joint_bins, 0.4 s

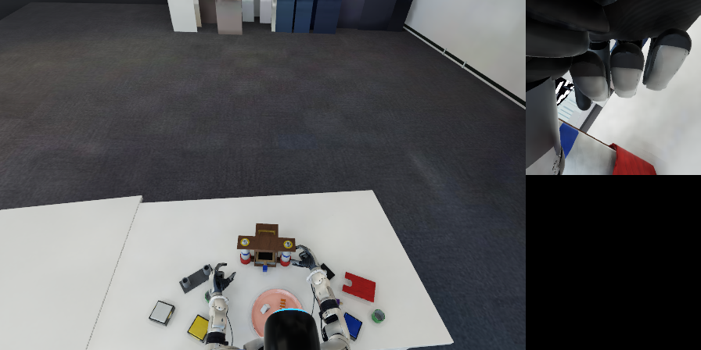R joints -25 -22 18 35 -4 3 1, 409 -95 76, 28 86 -42, -95 30 -2, 43, tips -15 -69 127, -15 -126 125, -1 -82 78, 13 -84 73, 29 -89 66. L joints 1 15 -2 5 4 13 9, 353 163 64, 72 -69 -4, 69 72 0, 42, tips 18 62 135, 17 117 134, 20 80 82, 32 83 74, 44 86 63. Camera -127 66 1125, 68 -3 -73, -1 -100 3

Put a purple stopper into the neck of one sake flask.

128 128 128 128 128 128 128 139 128 128 128 128 128 128 128 128 128 128 128 128 128 128 128 189 141 141 51 136 164 134 97 129 131 127 128 126 128 128 128 128 128 128 128 128 128 128
